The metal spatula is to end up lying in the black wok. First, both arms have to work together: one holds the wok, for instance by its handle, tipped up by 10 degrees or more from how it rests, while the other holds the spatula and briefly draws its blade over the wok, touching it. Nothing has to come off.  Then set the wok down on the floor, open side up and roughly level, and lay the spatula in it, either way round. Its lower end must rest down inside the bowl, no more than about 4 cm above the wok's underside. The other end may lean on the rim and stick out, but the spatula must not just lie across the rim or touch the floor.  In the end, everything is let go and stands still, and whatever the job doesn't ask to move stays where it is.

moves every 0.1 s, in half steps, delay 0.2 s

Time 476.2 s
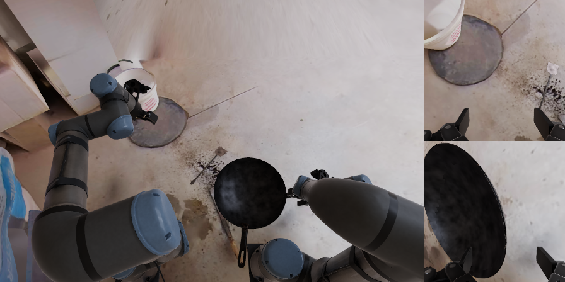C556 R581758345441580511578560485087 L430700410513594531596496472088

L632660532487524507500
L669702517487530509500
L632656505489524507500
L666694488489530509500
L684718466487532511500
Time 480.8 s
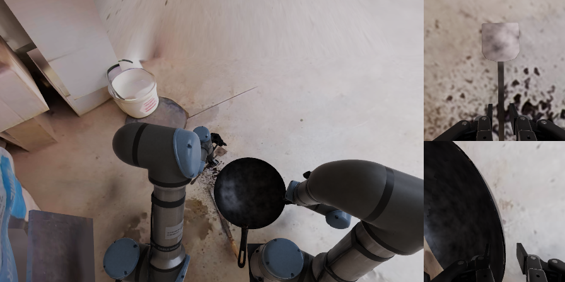C556 R577767348441580511579560486040 L492782404508599510578500437026

R494506501 L500504500
R496506500498498500460 L500504500500500500474
R496504500498498500460 L500502500500500500474
R498502500498498500460 L500500500500500500474
hold
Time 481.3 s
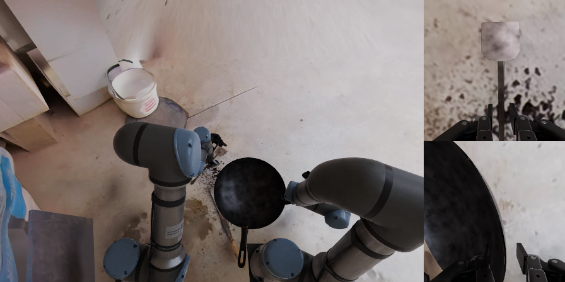C556 R576767348441580511579560486040 L492783404508599510578500437026

R500500500500500500475 L500500500500500500489
R500500500500500500489 L500500500500500500493
R500500500500500500492 L500500500500500500492
R500500500500500500492 L500500500500500500492
R500500500500500500492
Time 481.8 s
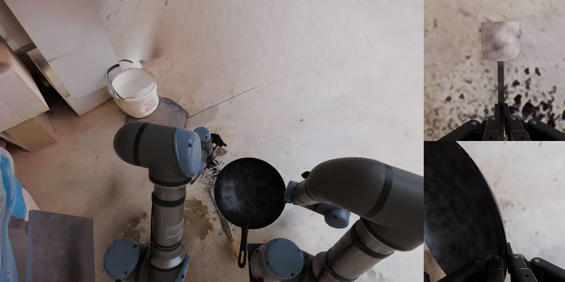C556 R576768348441580510579560486007 L492783404508599510578500437008

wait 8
L499490494500498498492
L497480488502498498492
L496470482502496496492
L494460479504496496492
L496462482504496496492
L496460480506494497492
L498460478506494497492
L498458476506494497492
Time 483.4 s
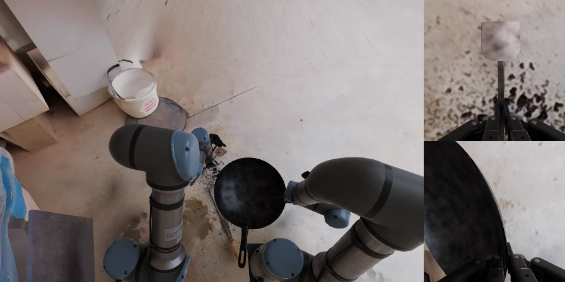C556 R576768348441580510579560486007 L492780401509599511579500438008

L498458474506494497492
L498458474504494496492
L498458472504494496492
L500458472504494496492
L500462476504494496492
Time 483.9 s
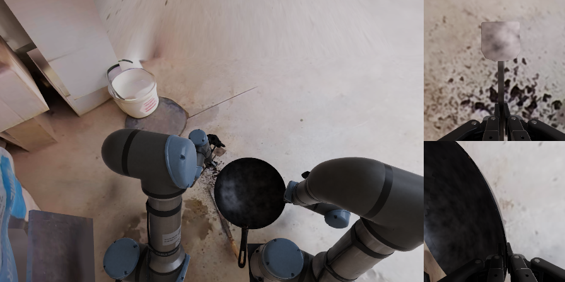C556 R576768348441580510579560486007 L491774397510598514581500441008

L502464474504496496492
L504466472504496496492
L507466470504496496492
L507464468504494496492
L507464466504494498492
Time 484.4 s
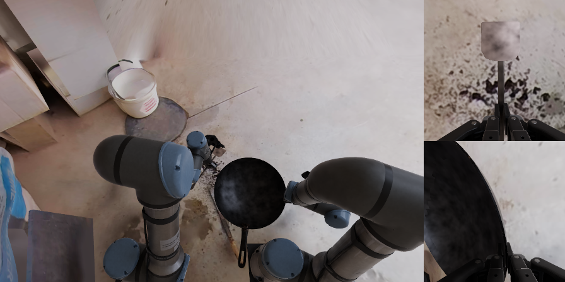C556 R576768348441580510579560486007 L491769393512598516582500443008

L507464464506494499492
L509464465506494499492
L507468470504496498492
L509468471
L511470469502496498492
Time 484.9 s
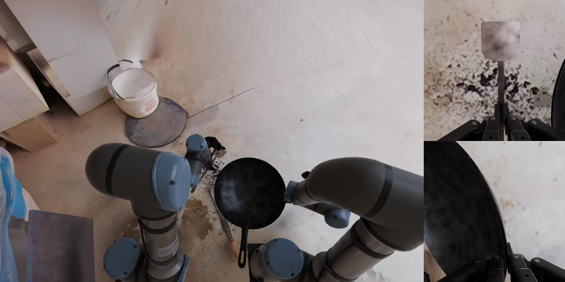C556 R576768348441580510579560486007 L492764388512598518584500446008

L513470467
L513470463
L515470463
L515468463
L515468463500498500492
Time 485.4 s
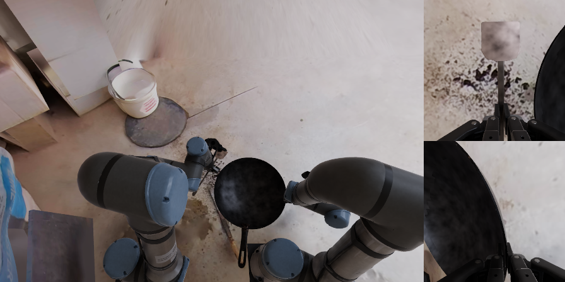C556 R576768348441580510579560486007 L494760383513597520585500447008

L513472467
L515474467498498502492
L517474467496500504492
L519472466494500505492
L519472466492502505492
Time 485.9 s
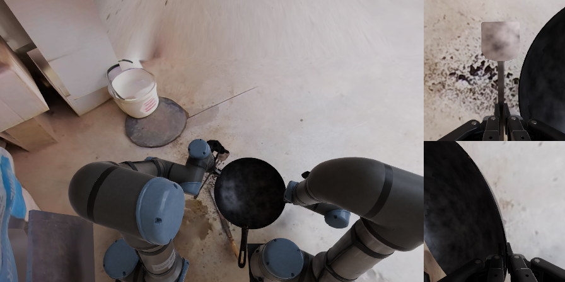C556 R576768348441580510579560486007 L496755378512597520585500448008

L521470466492502505492
L521470466492504505492
L521468466492504505492
L519472470494502505492
L519472470492504505492
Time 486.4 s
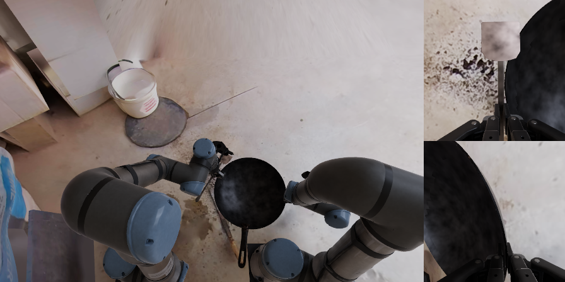C556 R576768348441580510579560486007 L499752373510598515585500447008

L519472470489504507492
L521472468487506509492
L521470466485506509492
L523470466485506511492
L523468466485506511492
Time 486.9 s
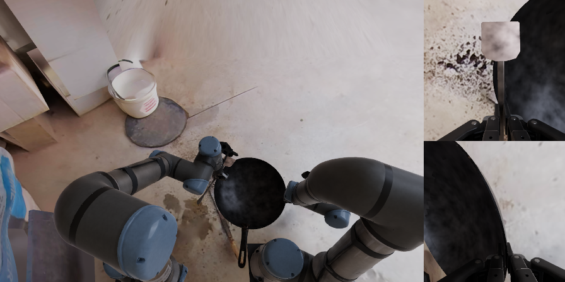C556 R576768348441580510579560486007 L502748368507599510584500445008

L519474472487506509492
L519474472485506511492
L519474472485506511492
L521472470483508513492
L516478473485506511492
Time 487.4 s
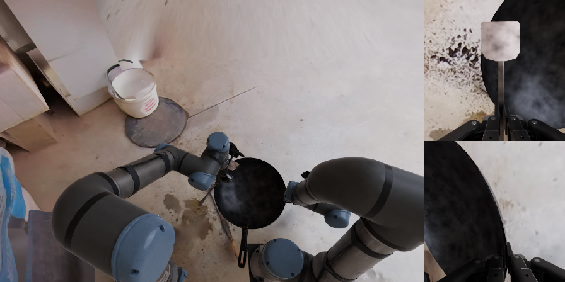C556 R576768348441580510579560486007 L505744363502600502582500443008

R498496500 L514490473483506513492
R496494502500500496492 L514500473481506514492
R494488501499500492492 L512512473481506516492
R492482501497500488492 L512522473479506516492
R488476501498500482492 L512528473479506516492
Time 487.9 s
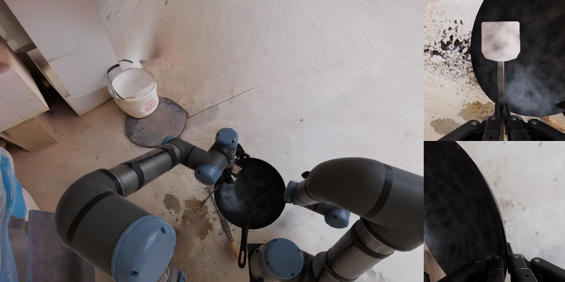C556 R576767348441580510579560486007 L508742359495600493580500440008

R486470503496500480492 L512532473481504516492
R484466503496500478492 L512536475481504514492
R482464502496500476492 L510536475483502515492
R480464502496500476492 L510538475485502513492
R480464502496500476492 L510538477485502513492
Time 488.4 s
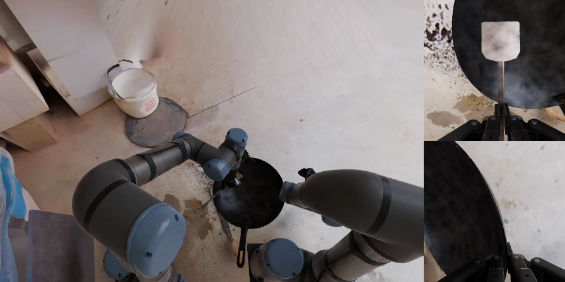C556 R574764348448585508584552485007 L510746355487598483578500438008

R484472503498500482492 L508528481489502509492
R484472503498500482492 L508526483489502507492
R486474501497500484492 L508524483491500507492
R486474501497500484492 L508522483494500505492
R488478501497500486492 L507522485494500505492
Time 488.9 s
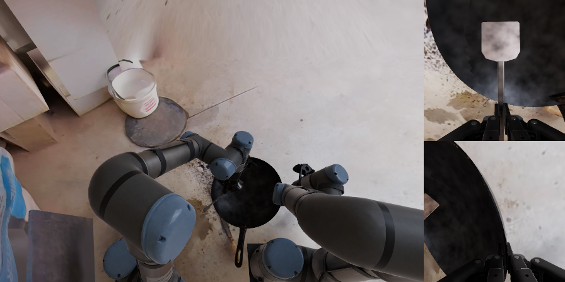C556 R571759349458591507589542485007 L511751352481595477578500437008

R490482501499500488492 L507522485494500505492
R492486501499500490492 L507522487496500504492
R492488501499500492493 L505520488
R494490501 L505518488496500504492
R496492500 L505516490
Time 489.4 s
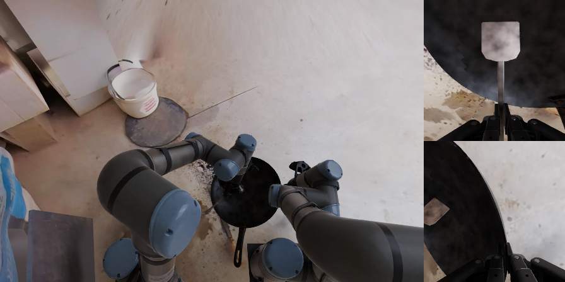C556 R569756349465593506592535484007 L512755349478594474578500437008

R496494500 L505516490
R496494500 L505514492
R498496500 L505512492
R498496502500500498493 L505510494498500502492
R498496502 L505508494
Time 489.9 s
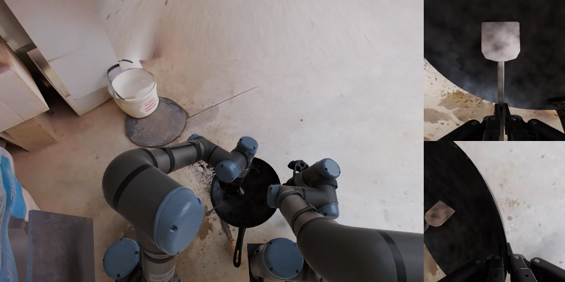C556 R569755349467594505593534484007 L513757348477593472578500437008

R498496502 L503508494
L502508496
L502506496
L502506496
L502506496
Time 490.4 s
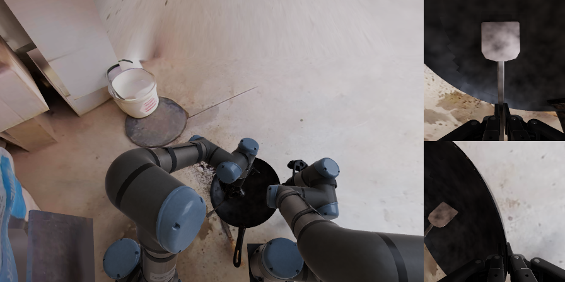C556 R568754349468594505593533484007 L513759347476593472578500437008

L502508496498500500492
L502508496
L502508496
L502508496
L502506496498500502492
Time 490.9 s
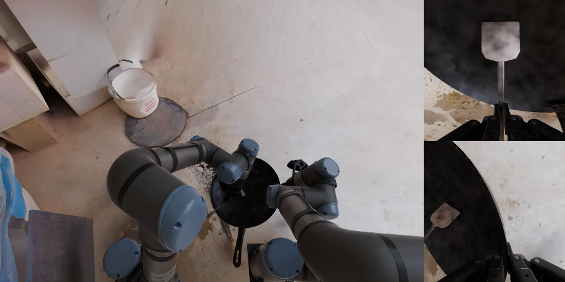C556 R568754349468595505593533484007 L513760346476593471578500437008

L502506496
L502506496
L502504498
hold
hold
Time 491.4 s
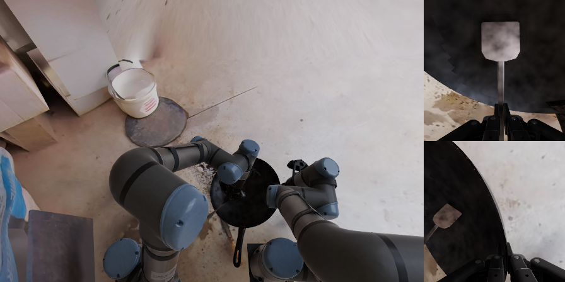C556 R568754349468594505593533484007 L514761346476592470578500437008

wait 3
L502508500502500498492
L502518500504500496492
L498522498500500500492
L495522494494500505492
L487516483489500509492
L480510476487500511492
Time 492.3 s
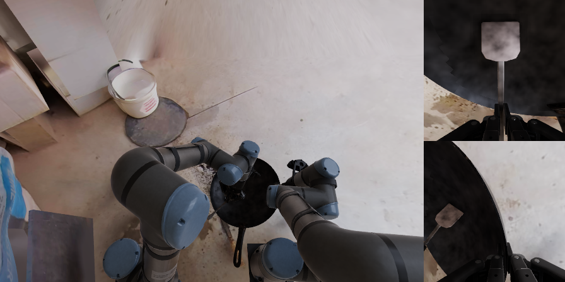C556 R568754349468594505593533484007 L514762346476592470578500437008

L475504468485500513492
L471500465485500513493
L469496463485500513493
L467494461485500513493
L467492461485500513493
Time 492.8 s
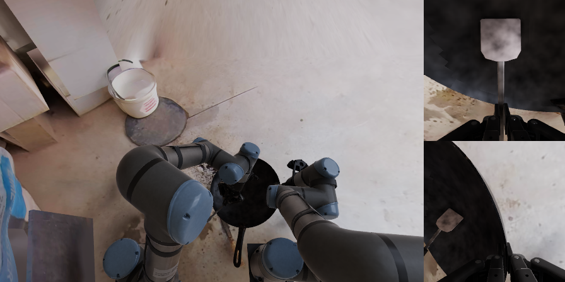C556 R568754349468594505593533484007 L511764342471589464578500437008

L467492461485500513493
L467490461485500513493
L467488461485500513493
L475490470489500509493
L491496489494500505493
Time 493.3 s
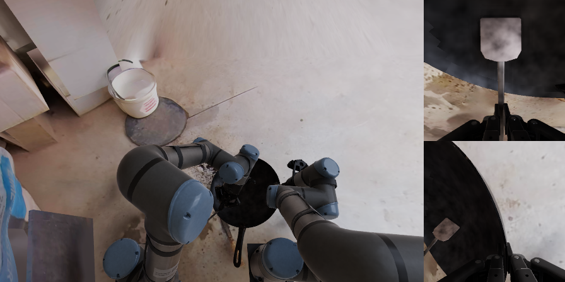C556 R568754349468594505593533484007 L506763336465584458578500437008

L503502506
L511506515
L518508524
L520508526502500498493
L522508526
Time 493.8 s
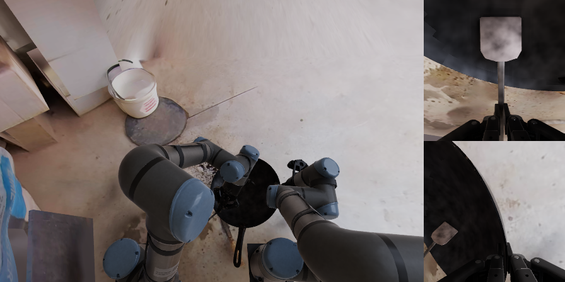C556 R568754349468594505593533484007 L505762335463581455578500437008

L516506519
L516506519
L516504519
L516504521
L516504519502500498493
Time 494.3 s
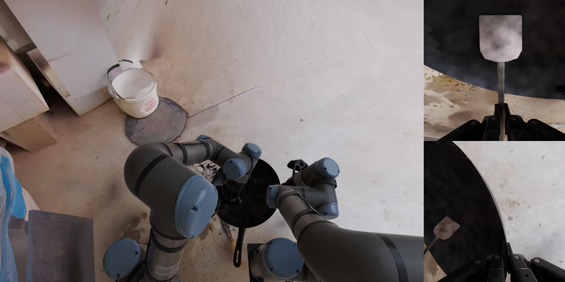C556 R568754349468594505593533484007 L508763338463581455578500437008

L515502517
L513502515
L513502515
L511502513
L511502513
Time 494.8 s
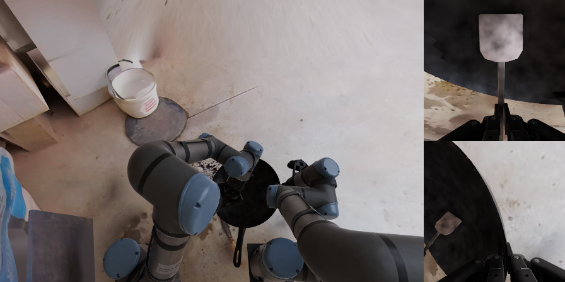C556 R568754349468594505593533484007 L510764341464582456578500437008

L509500511
L509500511
L509500509502500498493
L507500509
L507500507
